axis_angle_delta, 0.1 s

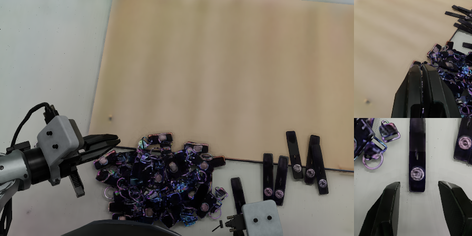R 162 -133 36, 54 16 -83, 30 -95 0, 34. L 250 108 138, 53 -76 -38, -82 -58 2, 2. Camera 108 -15 695, 33 5 -94, 15 -99 0

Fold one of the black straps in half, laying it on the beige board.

right position: 0.0 0.0 0.0; rotation: -0.21 -0.96 0.19 0.5; gripper: 3.4
left position: 0.0 0.0 0.0; rotation: 0.14 0.43 -0.89 0.1; gripper: 0.1
